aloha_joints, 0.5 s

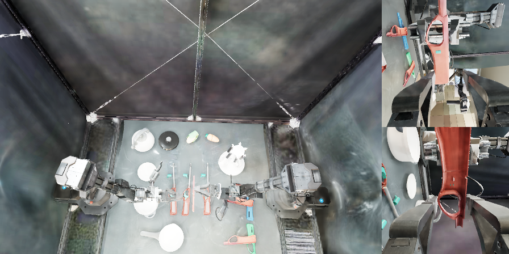R joints 1 11 54 1 -64 -90, 1 -6 163, 0 100 -3, -2 3 100, 38. L joints -11 4 64 -12 -68 -83, -36 60 177, 1 -100 0, -1 0 100, 37. Camera -206 45 1264, 42 -2 -91, 2 -100 3
[-0.186, 0.065, 1.126, -0.217, -1.186, -1.449, 0.60, 0.009, 0.200, 0.946, 0.013, -1.110, -1.578, 0.60]

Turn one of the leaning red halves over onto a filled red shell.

[-0.186, 0.065, 1.126, -0.217, -1.186, -1.449, 0.61, 0.009, 0.196, 0.933, 0.013, -1.119, -1.565, 0.50]
